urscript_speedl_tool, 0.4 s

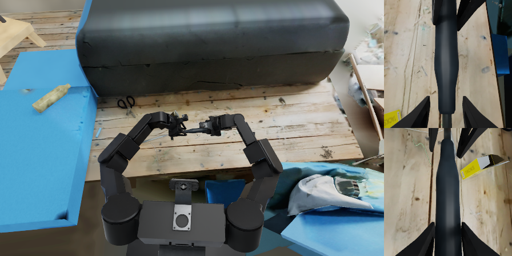R 65 1069 701, -61 75 24, -9 -37 92, 29. L -42 1077 693, 67 74 6, 9 -1 -100, 37. Camera 1265, 0 83 55, 100 0 0

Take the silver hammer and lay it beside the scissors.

speedl(in_tool([0.000, 0.001, 0.000, 0.00, 0.00, 0.00]), a=5) # right
rq_move(255) # right
speedl(in_tool([-0.002, -0.001, 0.001, 0.01, 0.00, 0.00]), a=5) # left
rq_move(255) # left
